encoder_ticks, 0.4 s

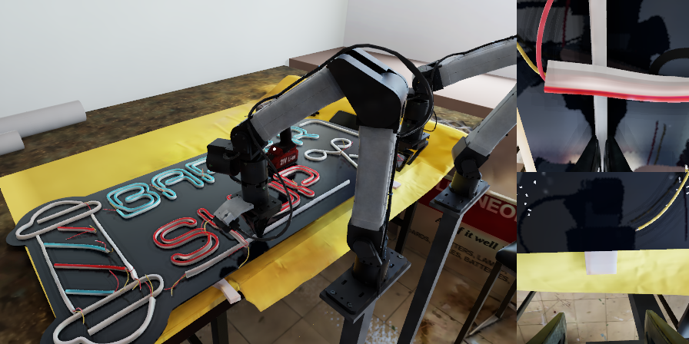R joints 28 68 42 -65 0 29, 146 -150 82, 0 0 -100, -1 -100 0, 52. L joints 22 94 56 -55 0 -68, 232 326 47, -6 -2 -100, 100 0 -6, 6. Camera -219 720 571, 64 -56 -52, -66 -75 0
2369,2819,2528,1313,2048,2378,52,2299,3119,2680,1420,2042,1277,6

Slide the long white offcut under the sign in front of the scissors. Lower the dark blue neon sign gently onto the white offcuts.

2383,2788,2665,1145,2049,2391,53,2300,3112,2639,1476,2042,1283,0
